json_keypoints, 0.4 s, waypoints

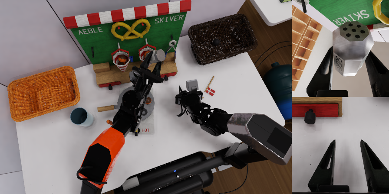R 354 -226 51, 86 -14 -49, -16 -99 0, 34. L 438 -109 275, 70 -65 28, 36 67 65, 41. Camera 158 28 845, 26 -9 -96, -33 -95 0
{"right": {"points": [250.8, -209.8, 110.0, 358.0, -199.7, 50.6, 349.6, -252.8, 50.7]}, "left": {"points": [353.5, -30.7, 241.3, 448.7, -88.6, 295.1, 427.0, -129.2, 255.8]}}

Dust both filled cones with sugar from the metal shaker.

{"right": {"points": [250.7, -210.0, 110.1, 357.7, -200.5, 50.7, 349.5, -252.5, 50.8]}, "left": {"points": [357.0, -58.0, 190.6, 453.7, -113.0, 236.7, 448.7, -128.2, 224.8]}}
